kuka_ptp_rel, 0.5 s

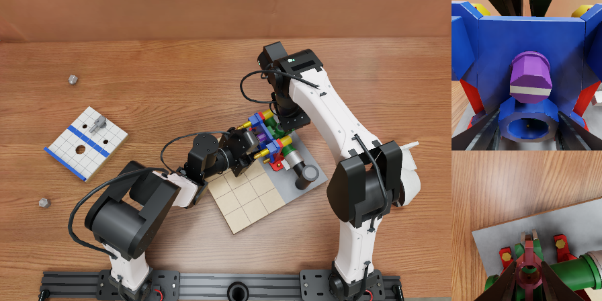R joints 21 121 110 -80 14 97, 392 -138 138, 7 -23 -97, -97 -25 -1, 21. L joints -30 110 37 56 29 9, 342 -51 98, 46 -85 -27, -88 -48 0, 44. Camera 25 33 888, 36 0 -93, 0 -100 0

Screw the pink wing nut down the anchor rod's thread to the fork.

R: PTP_REL {A1 -0.07, A2 0.02, A3 -1.74, A4 1.73, A5 0.00, A6 -0.06}
R: GRIP(0.0)
L: GRIP(0.0)
